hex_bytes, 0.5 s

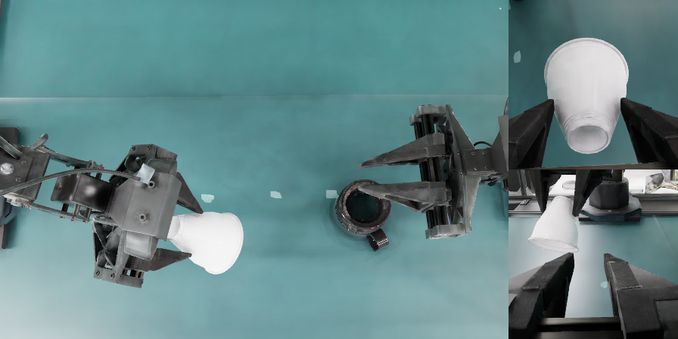R 127 618 156, -100 -1 -6, -6 0 100, 20. L -85 649 96, 66 74 -14, -22 0 -98, 48. Camera 802, -1 97 26, 100 1 0

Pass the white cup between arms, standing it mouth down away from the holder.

8027FC803800800800B4E5A697587B7891FA8E253D
